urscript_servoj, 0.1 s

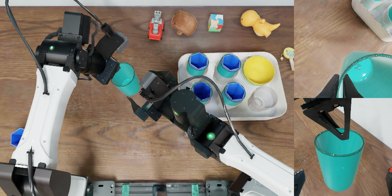R joints 49 73 48 6 2 -9, 284 59 270, 66 68 -34, 75 -64 17, 92. L joints -9 92 91 -67 24 28, 346 135 258, 29 -45 -85, -67 -73 16, 6. Camera 35 51 906, 32 -1 -95, -1 -100 1
servoj([0.8517, 1.2746, 0.8338, 0.0991, 0.0337, -0.1587]) # right
rq_move(1) # right
servoj([-0.1496, 1.5990, 1.5874, -1.1780, 0.4264, 0.4904]) # left
rq_move(237) # left

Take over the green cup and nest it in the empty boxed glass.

servoj([0.8667, 1.2715, 0.8375, 0.1103, 0.0505, -0.1349]) # right
servoj([-0.1629, 1.6273, 1.6113, -1.1747, 0.4086, 0.4734]) # left
rq_move(255) # left
